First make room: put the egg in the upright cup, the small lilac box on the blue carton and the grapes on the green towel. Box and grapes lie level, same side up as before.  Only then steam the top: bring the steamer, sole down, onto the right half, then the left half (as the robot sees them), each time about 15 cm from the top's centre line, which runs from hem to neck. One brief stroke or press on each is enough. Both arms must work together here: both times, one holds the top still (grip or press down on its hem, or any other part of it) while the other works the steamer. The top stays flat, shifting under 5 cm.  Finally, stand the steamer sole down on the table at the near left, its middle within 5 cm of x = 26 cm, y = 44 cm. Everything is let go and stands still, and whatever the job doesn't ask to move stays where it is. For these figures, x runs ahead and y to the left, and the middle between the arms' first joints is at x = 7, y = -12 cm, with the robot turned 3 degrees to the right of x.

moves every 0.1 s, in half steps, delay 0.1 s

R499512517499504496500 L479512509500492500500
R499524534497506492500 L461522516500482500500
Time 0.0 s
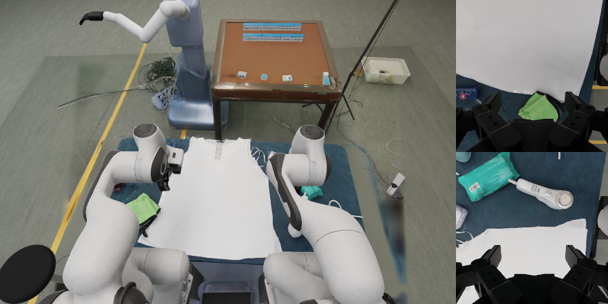C556 R560726361500600500497500400085e556642243 L435726367499600501496501400085e431642248

R498540554495510489500 L437538527500472500500
R499552568493514486500 L421550533497466499500
R502556573492516484500 L418556532496466501500
R504558579491516482500 L416560532497466502500
R505558583491516482500 L417558533497464502500
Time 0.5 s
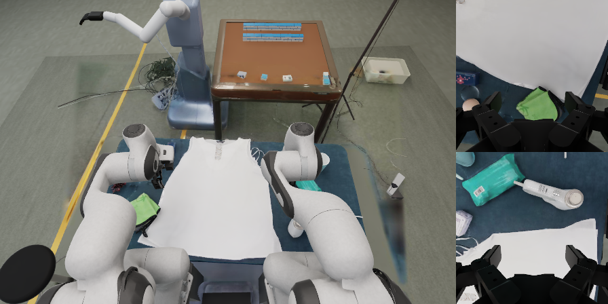C556 R559733370507600499491499400085e555638255 L423732372501600502514502401085e433639255

R502560587492516481500 L415558535497464502500
R504546567493512486500 L438542526495474503500
R502546568493514486500 L435540529495474503500
R503548570493514486500 L431540533495470503500
R502552580493516483500 L420546538498466504500
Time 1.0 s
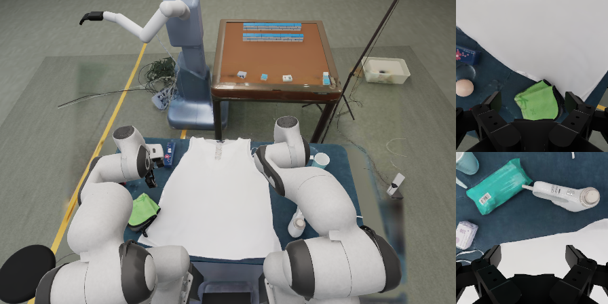C556 R559741381515599494483497402085e554634274 L412740377501600502532501405085e433636266

R501544564494512487500 L435538529497474502500
R499548568494512487500 L433542530495474503500
R500550572496514486500 L430544532495470503500
R501554581496516483500 L420548538495466503500
R500546565497512488500 L435540529495474503500
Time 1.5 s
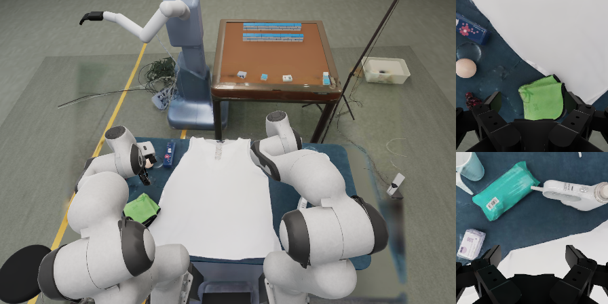C556 R558748392522597490475496403085e554635290 L400746382501600502549502413085e431634277

R499550568494512487500 L432544531495474503500
R501552571494514487500 L428546533497470502500
R501556578493516483500 L417550538497466502500
R499544560494514487500 L435542529496474501500
R497548562493514486500 L433546532496474501500
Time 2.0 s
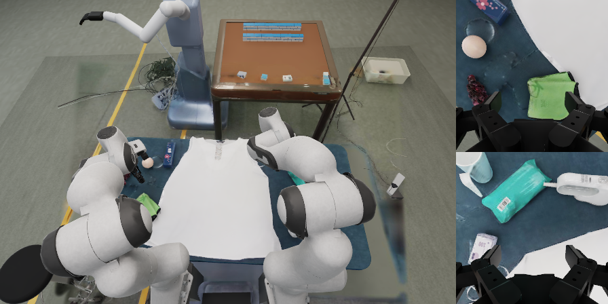C556 R558755402527595488469497405085e555638305 L389752387500600502562502421085e428634287

R497550564492514484500 L432548535496470501500
R495552573491516482500 L424552541497466499500
R495542558492512484500 L440542532497472499500
R496548563492514484500 L438546534498472497500
R498550566492514481500 L436548537498468497500
